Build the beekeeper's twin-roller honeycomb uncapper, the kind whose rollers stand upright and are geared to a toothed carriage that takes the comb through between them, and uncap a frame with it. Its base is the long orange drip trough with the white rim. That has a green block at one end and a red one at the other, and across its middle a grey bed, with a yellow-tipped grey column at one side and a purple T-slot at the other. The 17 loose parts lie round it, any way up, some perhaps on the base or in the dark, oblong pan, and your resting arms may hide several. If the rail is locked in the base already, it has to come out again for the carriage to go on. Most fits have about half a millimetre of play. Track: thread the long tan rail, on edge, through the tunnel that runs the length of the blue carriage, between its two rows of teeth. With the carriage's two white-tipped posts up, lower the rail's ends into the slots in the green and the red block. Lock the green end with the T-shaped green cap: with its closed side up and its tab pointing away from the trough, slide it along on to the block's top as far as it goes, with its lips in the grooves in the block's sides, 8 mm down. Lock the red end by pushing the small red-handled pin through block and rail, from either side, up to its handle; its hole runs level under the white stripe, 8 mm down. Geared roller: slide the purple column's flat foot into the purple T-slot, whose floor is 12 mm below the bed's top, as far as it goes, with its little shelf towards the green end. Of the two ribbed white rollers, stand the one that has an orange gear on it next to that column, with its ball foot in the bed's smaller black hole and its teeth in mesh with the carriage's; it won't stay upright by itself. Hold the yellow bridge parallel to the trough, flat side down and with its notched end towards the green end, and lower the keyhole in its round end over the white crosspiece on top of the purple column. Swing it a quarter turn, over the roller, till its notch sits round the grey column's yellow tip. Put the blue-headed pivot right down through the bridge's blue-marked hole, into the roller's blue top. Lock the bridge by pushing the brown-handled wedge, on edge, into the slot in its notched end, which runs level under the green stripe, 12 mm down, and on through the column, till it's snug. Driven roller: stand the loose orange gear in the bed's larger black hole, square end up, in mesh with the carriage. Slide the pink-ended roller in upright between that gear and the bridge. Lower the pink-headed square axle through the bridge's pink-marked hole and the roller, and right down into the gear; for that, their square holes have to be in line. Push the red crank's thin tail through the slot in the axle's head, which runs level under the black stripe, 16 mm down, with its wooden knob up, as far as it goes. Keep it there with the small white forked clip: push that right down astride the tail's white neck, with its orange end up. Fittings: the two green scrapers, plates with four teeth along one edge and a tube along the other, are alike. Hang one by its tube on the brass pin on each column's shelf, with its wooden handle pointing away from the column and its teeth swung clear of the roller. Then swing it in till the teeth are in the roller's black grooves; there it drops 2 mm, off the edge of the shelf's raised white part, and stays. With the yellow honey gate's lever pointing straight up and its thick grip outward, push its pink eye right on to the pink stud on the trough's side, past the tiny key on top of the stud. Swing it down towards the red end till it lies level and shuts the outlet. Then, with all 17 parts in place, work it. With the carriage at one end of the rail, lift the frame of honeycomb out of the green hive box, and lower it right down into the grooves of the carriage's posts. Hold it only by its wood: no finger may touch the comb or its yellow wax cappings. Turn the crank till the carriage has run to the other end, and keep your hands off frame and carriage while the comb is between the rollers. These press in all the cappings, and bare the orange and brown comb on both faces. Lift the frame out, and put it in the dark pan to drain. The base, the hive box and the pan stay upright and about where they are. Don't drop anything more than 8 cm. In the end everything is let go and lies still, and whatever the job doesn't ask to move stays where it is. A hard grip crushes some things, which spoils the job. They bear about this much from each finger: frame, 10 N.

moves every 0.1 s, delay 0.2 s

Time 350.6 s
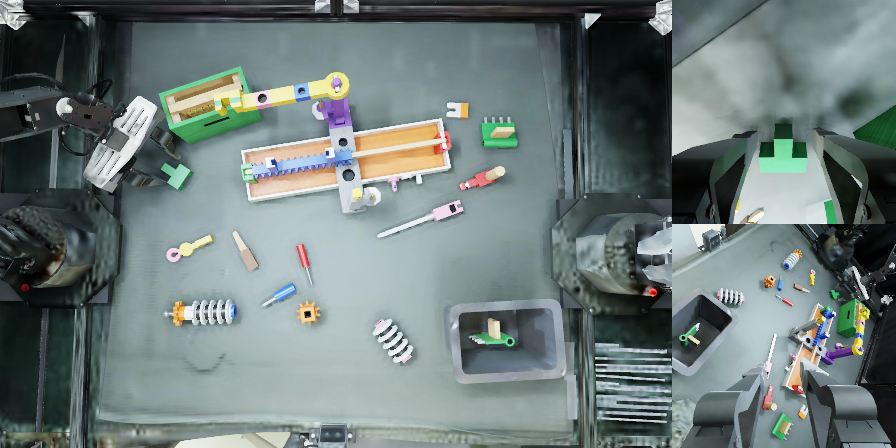C586 R570590246429570500452452574028 L424673288522596483445498417042

R496506500501499497500
R497506499501499497500
R496506501
R496506501
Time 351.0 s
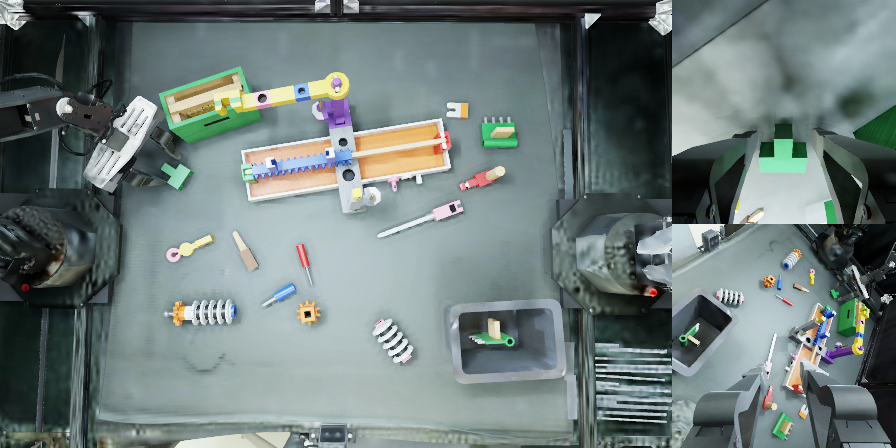C586 R570590246429570499452452573028 L424673288522596483445498417042

R496506500
R497506500500500497500
R497506500500499497500
R497506501
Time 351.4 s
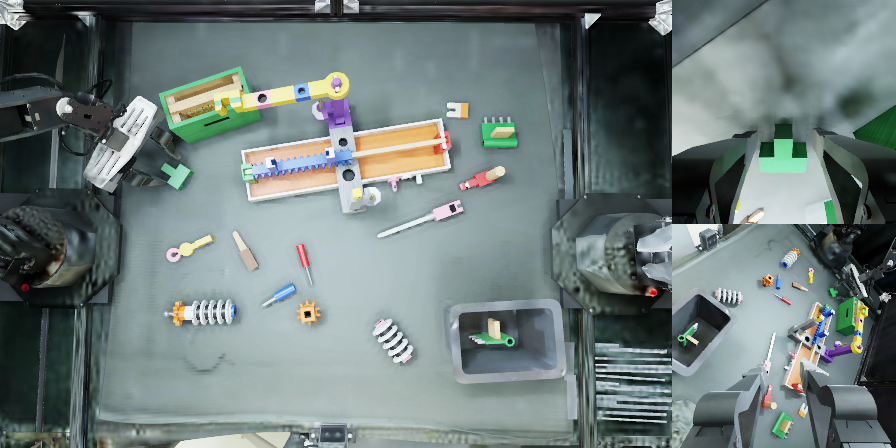C586 R570590245429570499452452573028 L424673288522596483445498417042

R496506502500501497500
R496506502 L500500499500500500460
R496506500 L500500499500500500460
R496506501 L500500500500500500473
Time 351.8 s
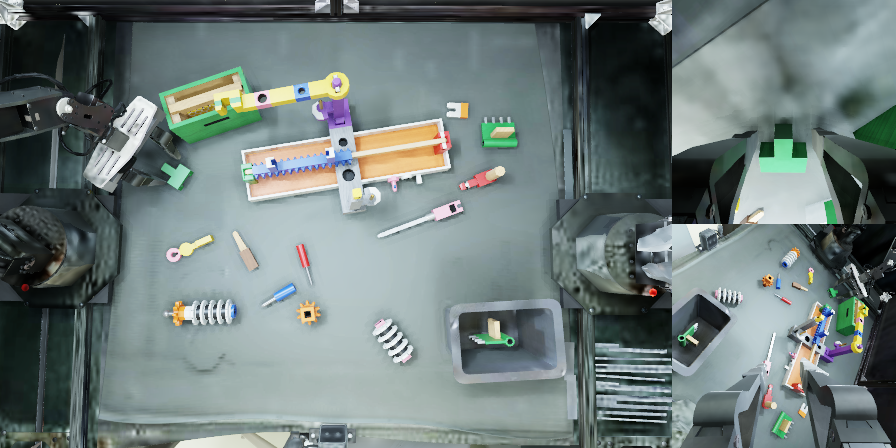C586 R570590245429570499452452573028 L424673288522596483445498417027

R496506501501500497500 L500500500500501500488
R496507501501500497500 L500500500500501500488
R496506500 L500500500500500500488
R497506500500500497500
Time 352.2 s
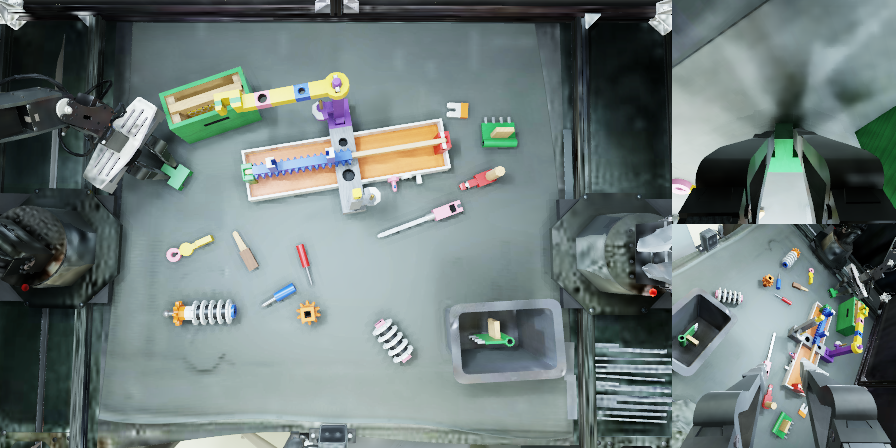C586 R570590246429570499452452573028 L424673288522596483445498417013

R497506501500500497500
R496506501
R496506502
R497506501500500497500
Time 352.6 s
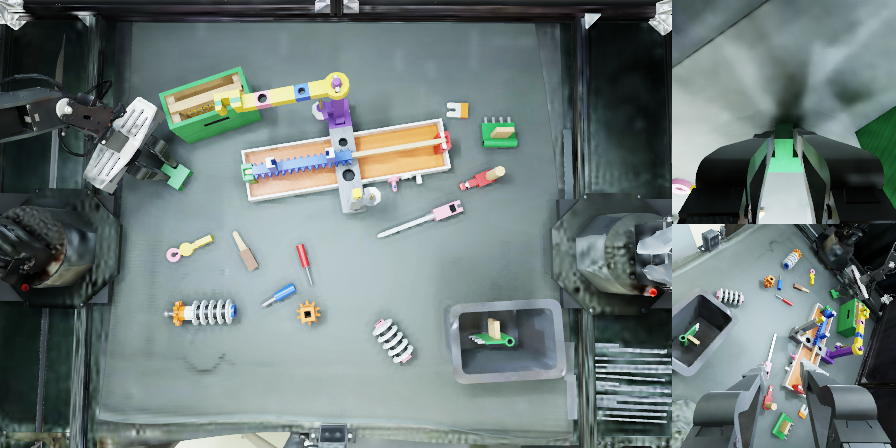C586 R570590245429570499452452573028 L424673288522596483445498417013

R497506501500500497500
R496506502501501497500
R496506501501500497500
R497506499501499497500
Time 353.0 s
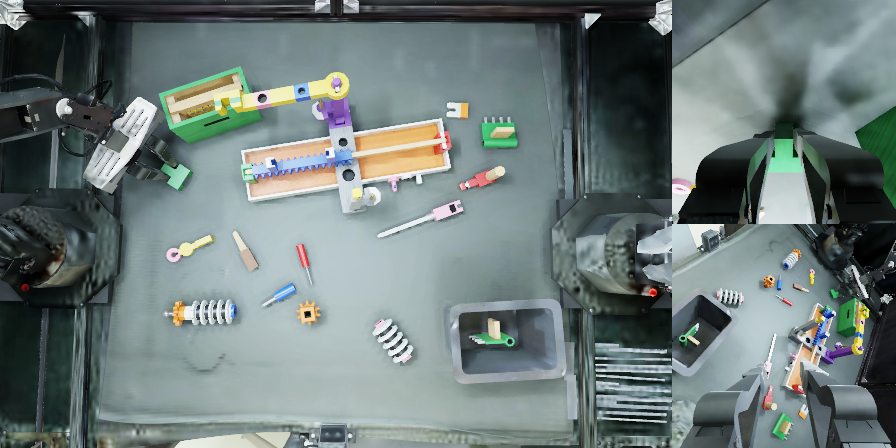C586 R570590246429570500453452574028 L424673288522596483445498417013

R496506500
R496506501
R497506501500500497500
R497506500500500497500
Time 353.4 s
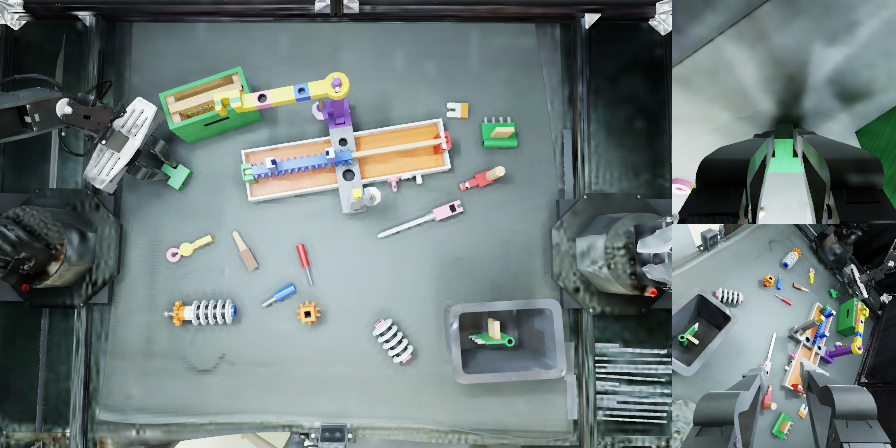C586 R570590245429570499452452573028 L424673288522596483445498417013

R496506502
R496506501
R497506501500500497500
R497506501500500497500
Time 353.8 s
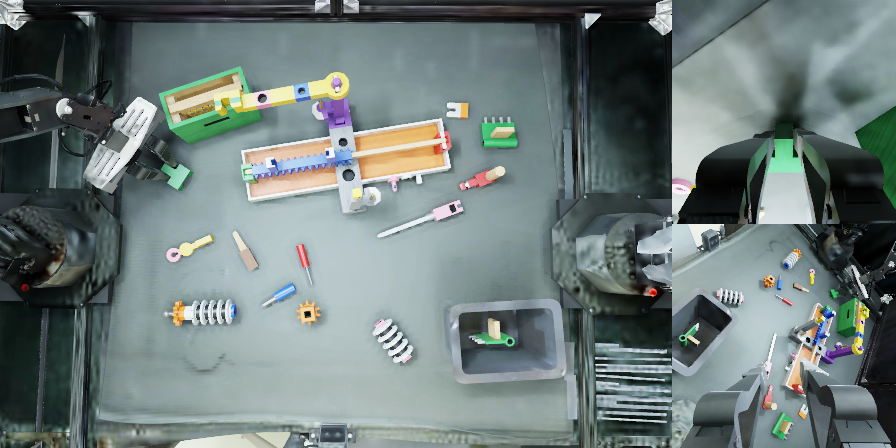C586 R570590245429570499452452573028 L424673288522596483445498417013

R496506502501501497500
R497506502501501497500
R496506500
R496506500
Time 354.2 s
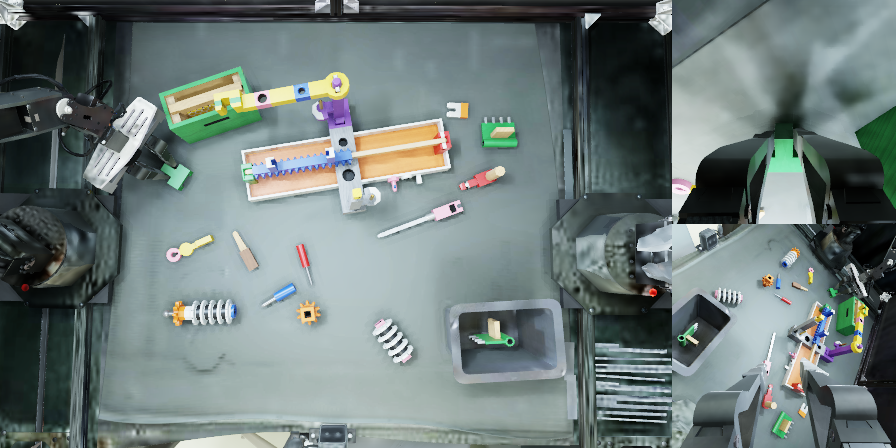C586 R570590246429570500452452574028 L424673288522596483445498417013

R497506501501500497500
R497506501500500497500
R497506501500500497500
R496506501
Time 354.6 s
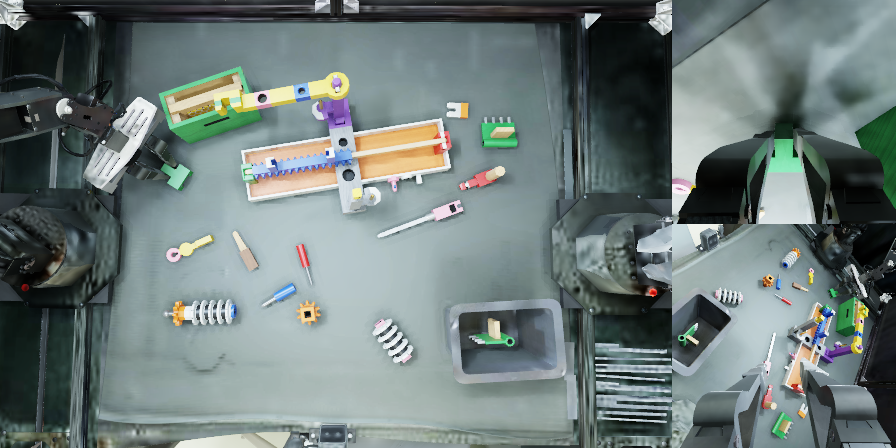C586 R570590245429570499452452573028 L424673288522596483445498417013

R496506501
R497506500501499497500
R497506500500499497500
R496506500 L500484500
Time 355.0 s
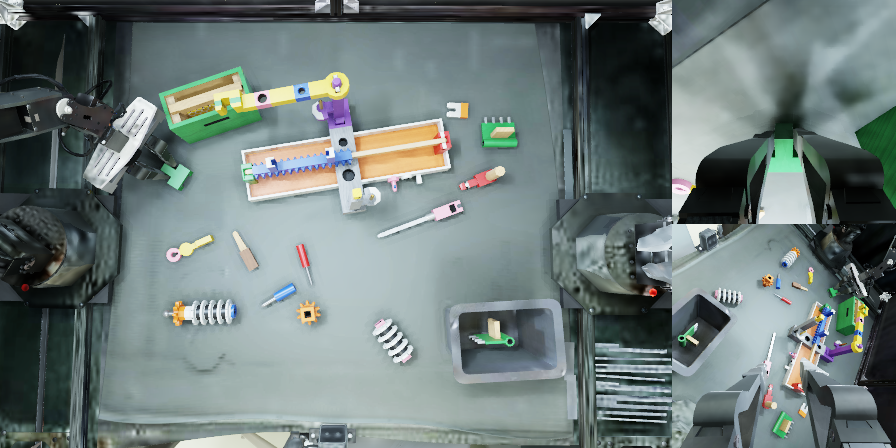C586 R570590246429570500452452574028 L424673288522596483445498417013

R496506501 L500468500
R496506501500501497500 L503462501501495501490
R496506501501500497500 L507464500502489502490
R497506500501499497500 L511477499503484502490
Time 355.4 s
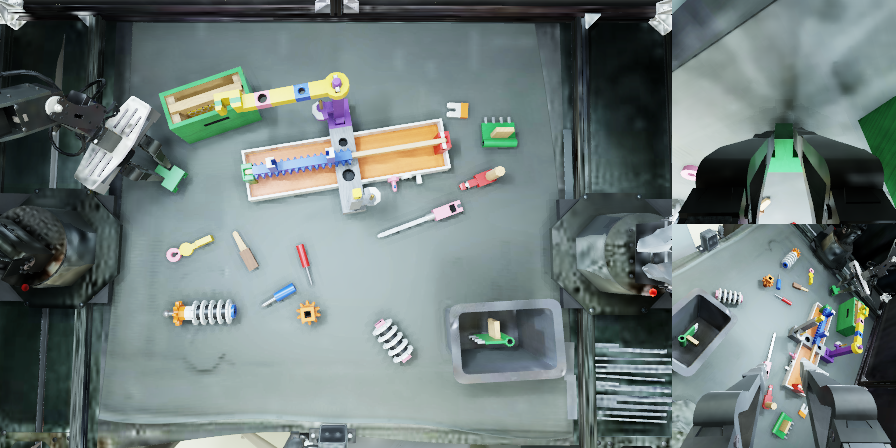C586 R570590246429570500452452574028 L423666286520596482447495415013

R497506500501500497500 L512488499503482502490
R496506501 L514496500503480501490
R496506500 L515499500503480501490
R496506501501499497500 L516502498502480500490
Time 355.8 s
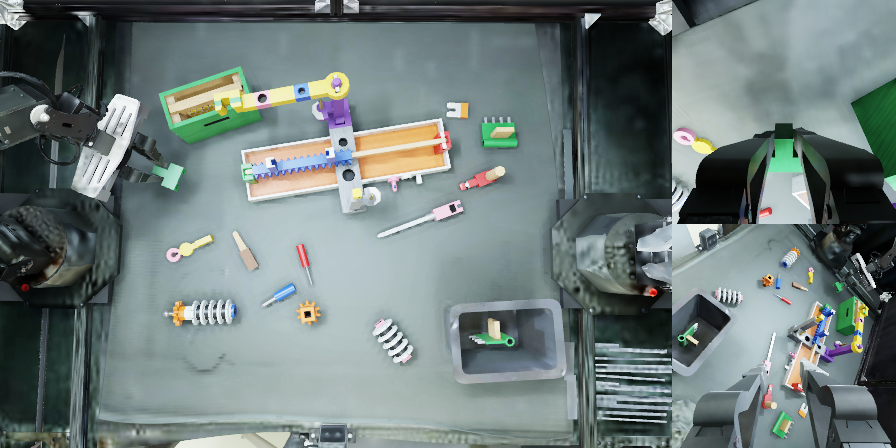C586 R570590246429570499452452574028 L427661285520597488468495405013

R497506501501500497500 L517503496502480499490
R496506502500501497500 L520504495502479498490
R496506501 L523504495501480497490
R497506501500500497500 L525504496501485497490
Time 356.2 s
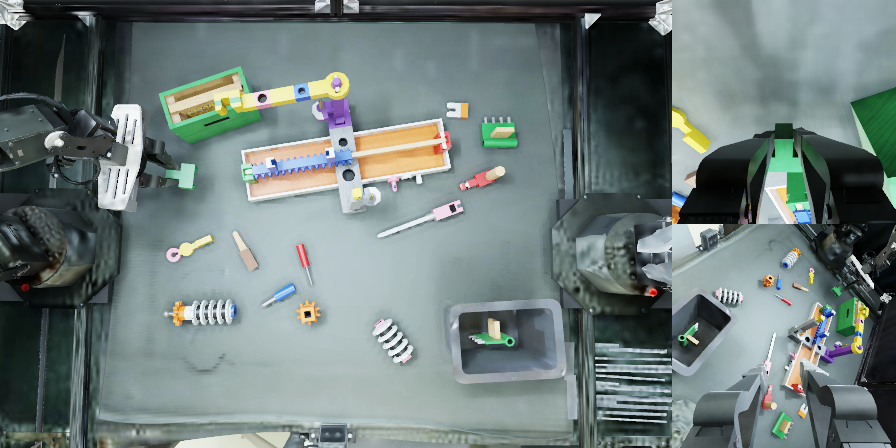C586 R570590245429570499452452573028 L432662283522597496496496400013

R496506501 L524503498500490497490
R496506502 L522500501501493497490
R497506501501500497500 L521497503501494497490
R497506501501500497500 L516496503501497498490
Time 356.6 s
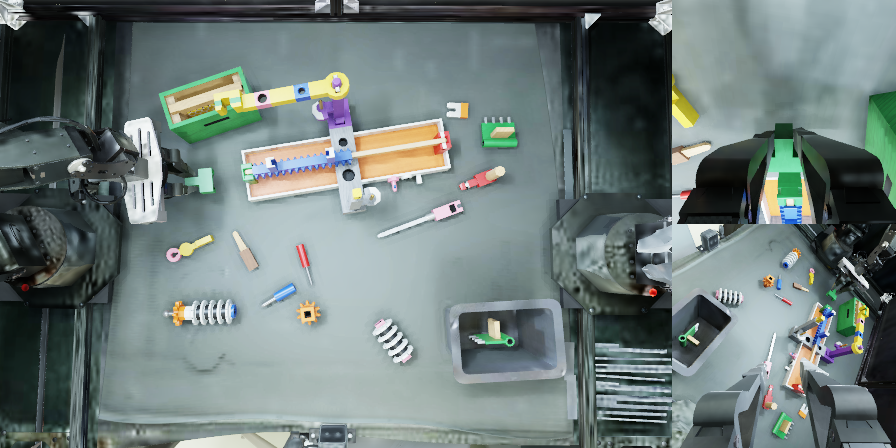C586 R570590245429570499452452573028 L439664281525597499511496401013

R496506500 L514496504
R496506500 L513496505
R497506501500500497500 L513496505
R496506501 L514495505
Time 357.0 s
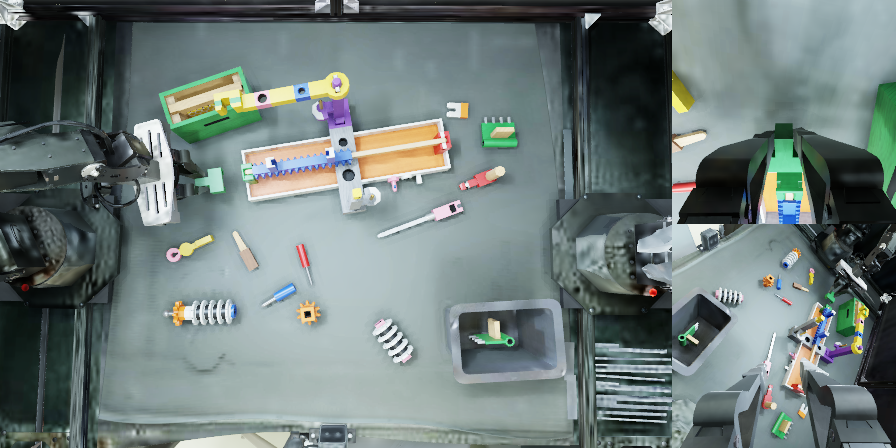C586 R570590245429570499452452573028 L442664281525597500513496401013

R496506502500501497500 L513495505
R497506501500501497500 L513496505
R496506501 L512496505
R496506500 L511496505
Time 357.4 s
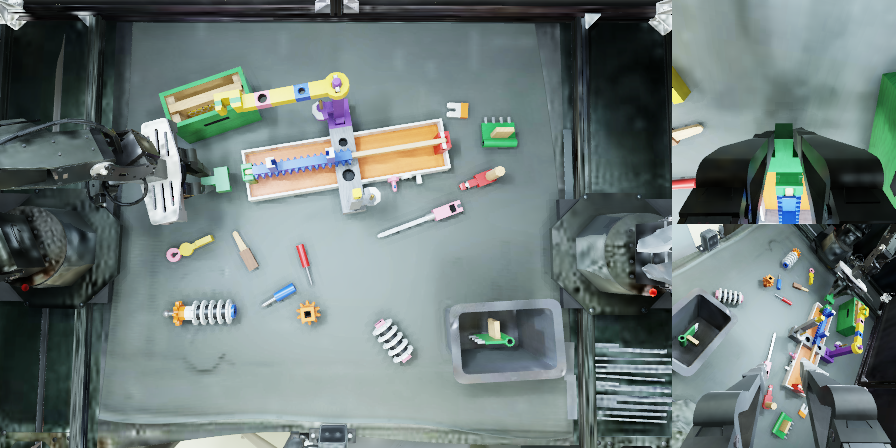C586 R570590246429570500452452574028 L444664281525597500513496401013

R497506500501499497500 L509495504
R496506500 L507495504
R496506501 L506495504
R497506501500500497500 L506495504
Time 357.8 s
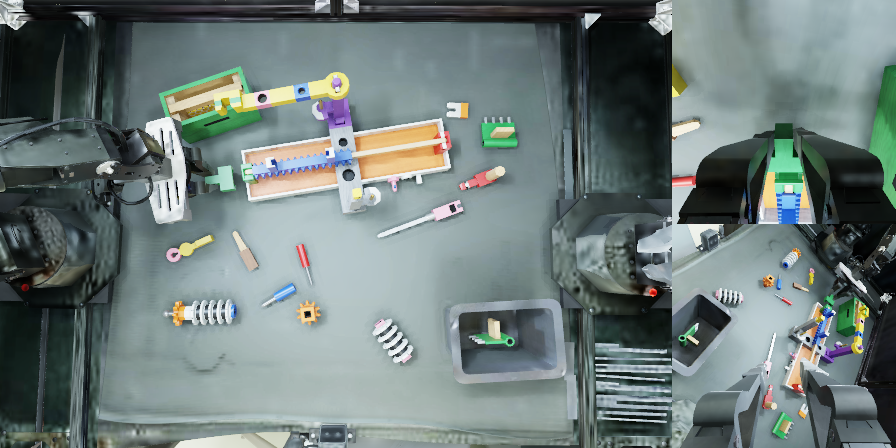C586 R570590245429570499452452573028 L445664282525597500513496401013

R497506502500501497500 L506495504
R496506501 L507495504
R496506501 L507495504
R497506500500500497500 L504497503
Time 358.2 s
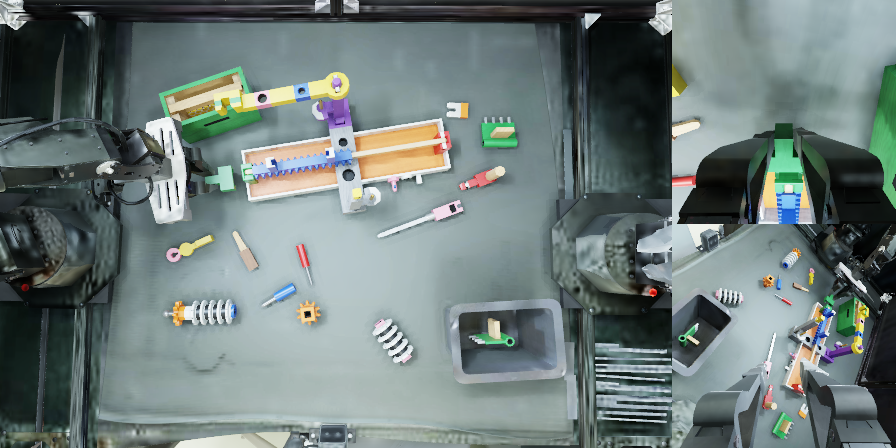C586 R570590246429570499452452574028 L446664282526597500513496401013

R497506500500500497500 L504498502
R496506500 L504498502
R497506501501500497500 L503497502
R497506501501500497500 L503497502
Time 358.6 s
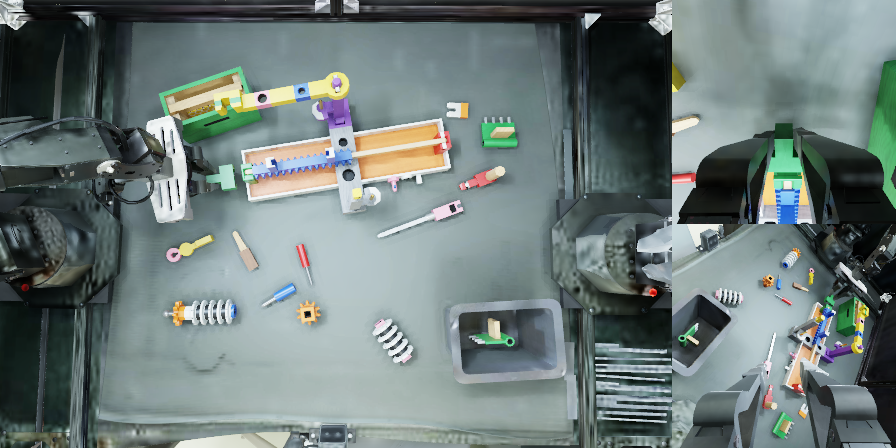C586 R570590246429570499452452574028 L446664282526597500513496401013

R496506500 L503497502
R496506500 L503497502
R497506500501499497500 L503497502
R496506501500500497500 L504497502
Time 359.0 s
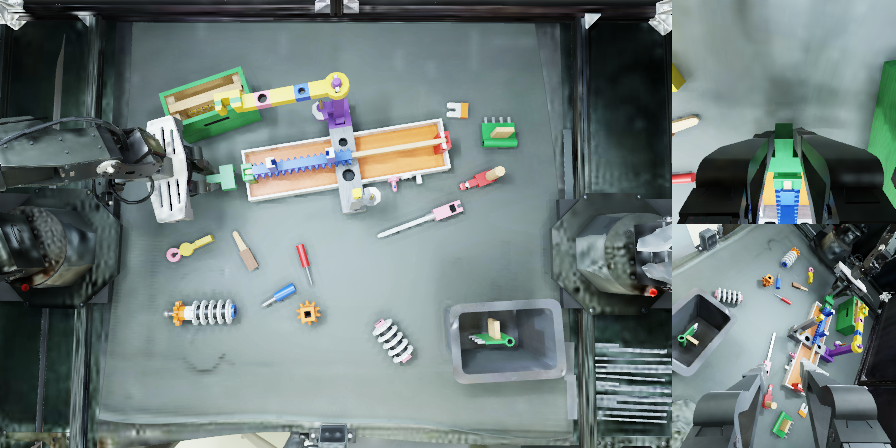C586 R570590245429570499452452574028 L446664282526597500513497401013

R496506501 L502498501
R497506502500501497500
R496506501
R496506501501500497500
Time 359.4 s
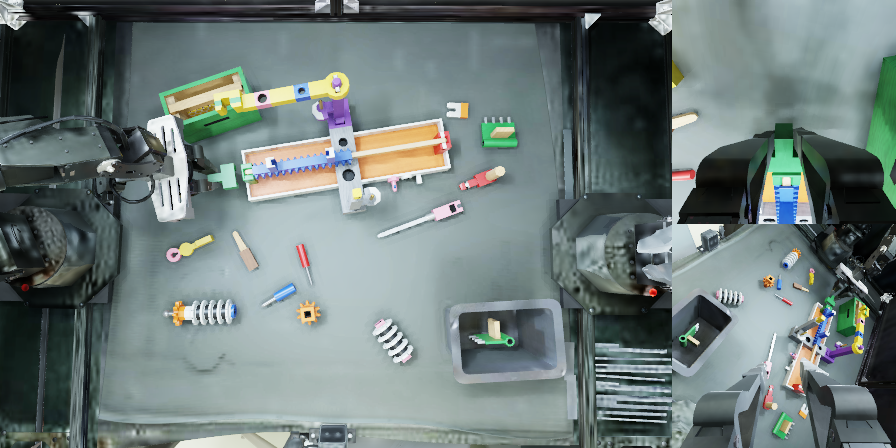C586 R570590246429570500453452574028 L447664282526596500513497401013

R497506500501499497500
R496506500501499497500
R496506500
R496506500
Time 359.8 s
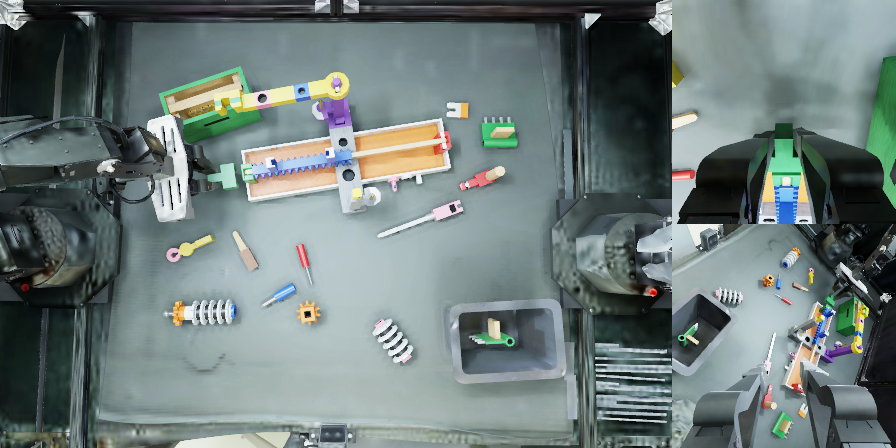C586 R570590246429570499452452573028 L447664282526596500514497401013

R496506500
R497506501500500497500
R496506501
R496506502500501497500
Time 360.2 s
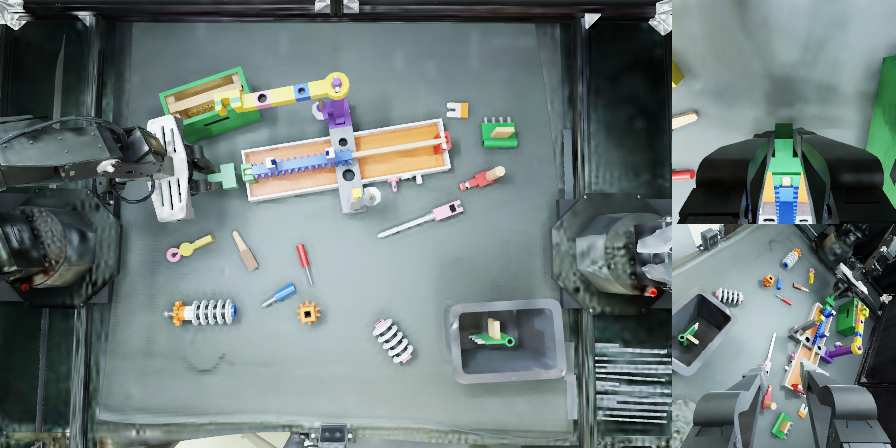C586 R570590245429570499451452573028 L447664282526596500514497401013

R497506501500501497500
R496506500
R496506500
R497506500501499497500
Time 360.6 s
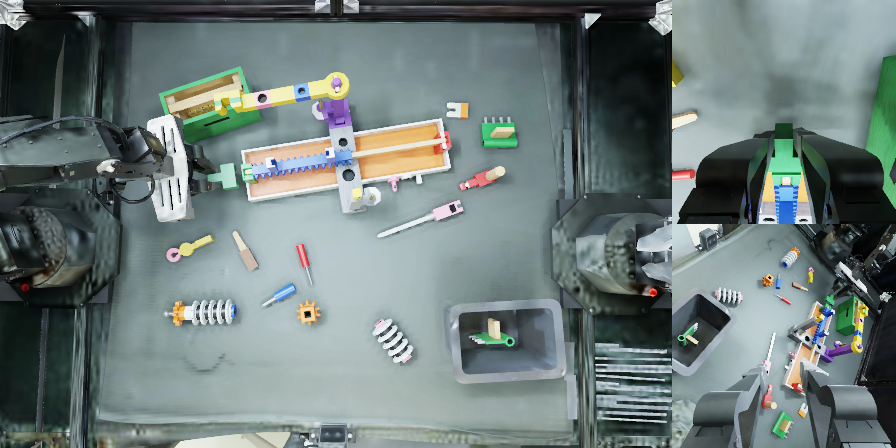C586 R570590246429570499452452574028 L447663282527596500514497401013

R497506501500500497500
R496506501
R496506502
R497506502501500497500
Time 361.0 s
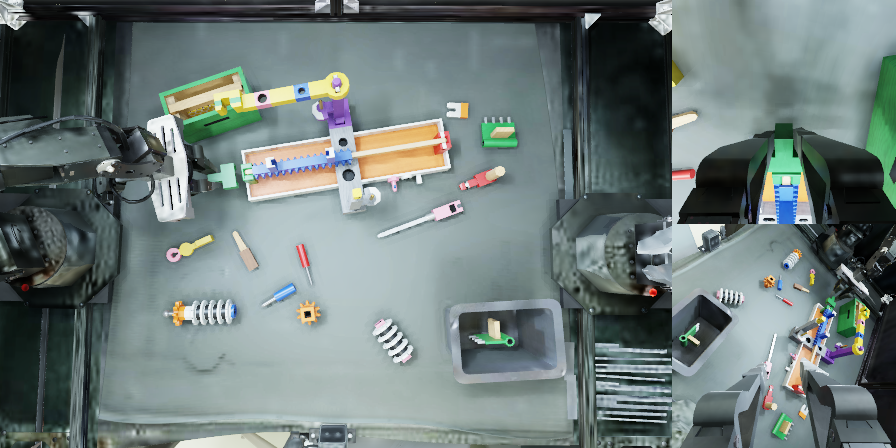C586 R570590245429570499452452573028 L447663282527596500514497401013

R497506501501500497500
R496506501501500497500
R497506500500500497500
R497506500500500497500
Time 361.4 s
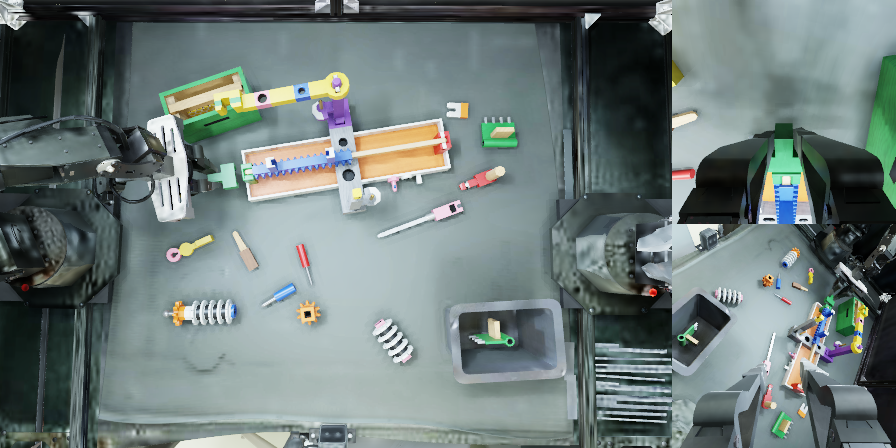C586 R570590246429570500452452573028 L447663282527596500514497401013

R496506500
R496506500
R497506500501499497500
R497506501501500497500
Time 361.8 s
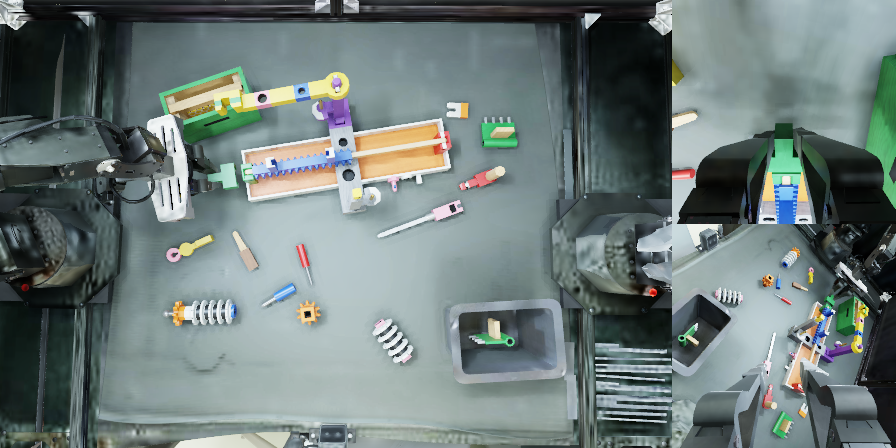C586 R570590246429570499452452574028 L447663282527596500514497401013

R496506501
R496506500
R496506500500499497500
R497506500501499497500
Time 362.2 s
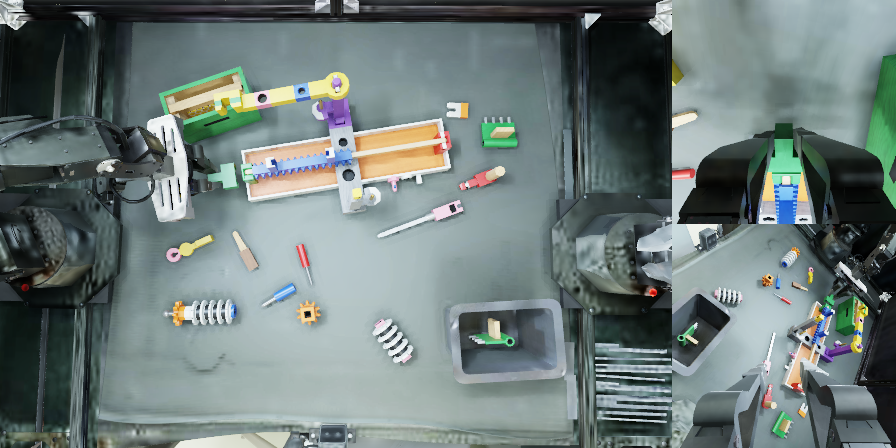C586 R570590246429570500453452574028 L447663282527596500514497401013

R496506502500501497500
R496506501
R496506501
R497506502500501497500
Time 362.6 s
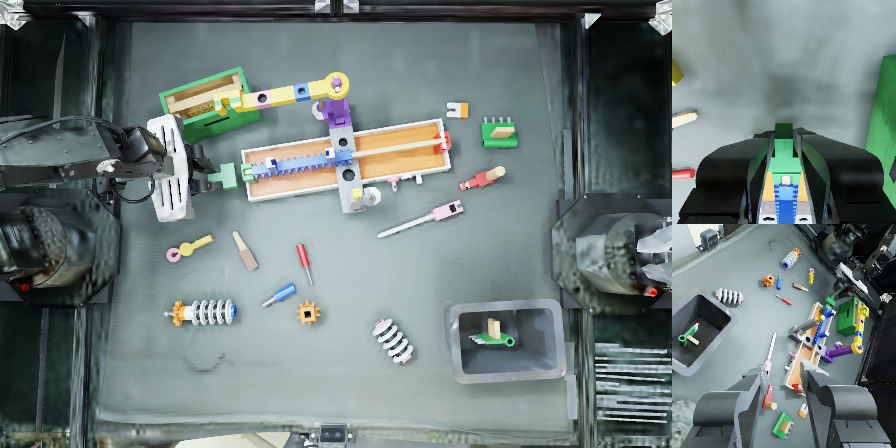C586 R570590245429570499451452573028 L447663282527596500514497401013

R497506501501500497500
R496506501
R496506500
R497506500500500497500
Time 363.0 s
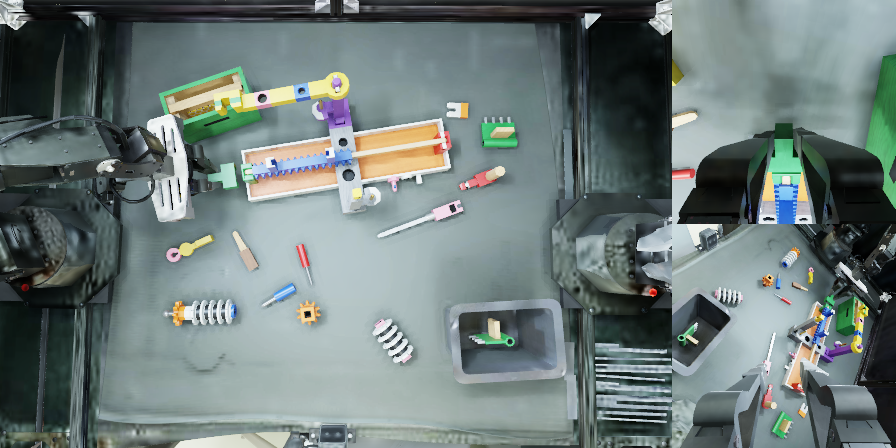C586 R570590246429570499452452573028 L447663282527596500514497401013

R497506500500500497500
R496506500
R496506500 L502500501
R497506500500500497500 L504500502
